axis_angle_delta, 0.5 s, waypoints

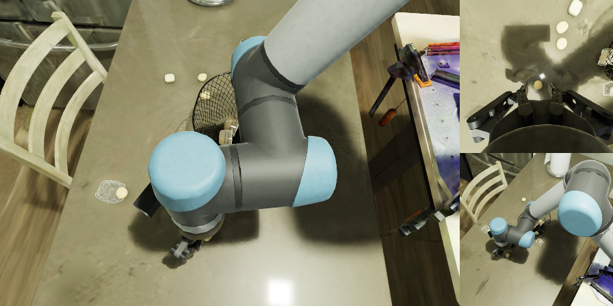R 561 244 38, 0 0 -100, -46 -89 0, 47. Camera 509 361 591, 3 -46 -89, -100 -9 1

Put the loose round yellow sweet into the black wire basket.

position: -0.2 0.0 -1.4; rotation: 0.97 0.25 0.03 0.1; gripper: 4.6
